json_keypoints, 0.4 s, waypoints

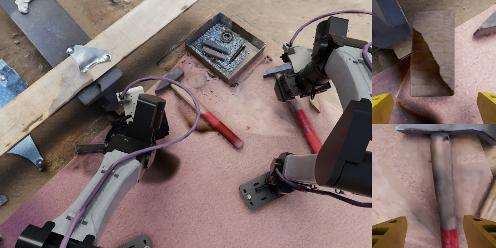R 193 -374 68, 10 1 -99, -16 -99 -3, 54. L 297 27 64, 56 -8 -82, -18 -98 -2, 79. Camera 49 13 801, 24 -12 -96, -43 -90 0
{"right": {"points": [181.1, -374.6, 187.2, 199.3, -337.2, 68.8, 187.3, -409.9, 66.9]}, "left": {"points": [229.6, 36.9, 162.6, 288.4, -21.2, 62.6, 305.7, 75.8, 65.0]}}

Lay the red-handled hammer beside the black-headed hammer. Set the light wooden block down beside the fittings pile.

{"right": {"points": [194.9, -380.4, 175.8, 224.1, -345.2, 58.8, 220.9, -419.2, 59.2]}, "left": {"points": [230.0, 38.4, 156.6, 286.5, -21.7, 56.1, 305.5, 76.4, 57.8]}}
